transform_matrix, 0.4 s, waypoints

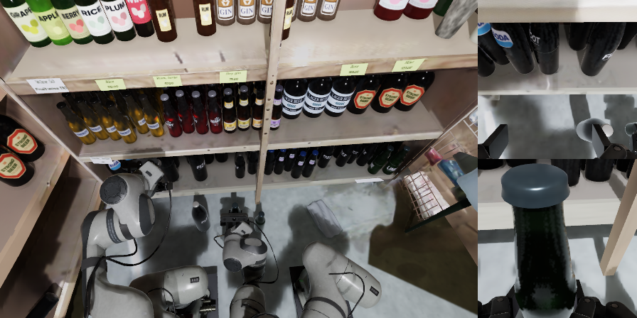R 350 49 -27, 81 -8 -58, -10 -100 0, 55. L 347 342 333, 46 1 -89, 0 -100 -1, 88. Camera -94 37 1191, 53 -2 -85, -8 -100 -2
right matrix: 0.576 -0.096 0.812 0.350 -0.056 -0.995 -0.078 0.049 0.815 -0.001 -0.579 -0.027; gripper: 0.055
left matrix: 0.886 0.000 0.464 0.347 -0.003 -1.000 0.005 0.342 0.464 -0.006 -0.886 0.333; gripper: 0.088

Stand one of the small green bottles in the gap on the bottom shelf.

right matrix: 0.586 0.014 0.810 0.423 0.010 -1.000 0.010 0.078 0.810 0.002 -0.586 0.095; gripper: 0.015
